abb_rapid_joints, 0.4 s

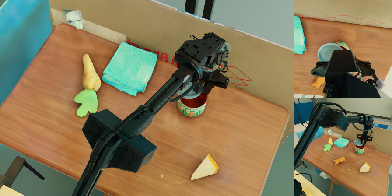R joints -14 43 -35 0 83 -22, 440 -102 77, -2 0 -100, 14 -99 0, 8. Camera 20 -173 847, 40 19 -90, 43 -90 0
MoveAbsJ [-13.6,43.2,-35.3,0.4,82.8,-22.1], vmax, fine, tool0;
g_MoveTo 7.6;

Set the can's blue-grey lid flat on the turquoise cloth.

MoveAbsJ [1.0,42.4,-32.1,0.2,79.0,3.5], vmax, fine, tool0;
g_MoveTo 0.0;
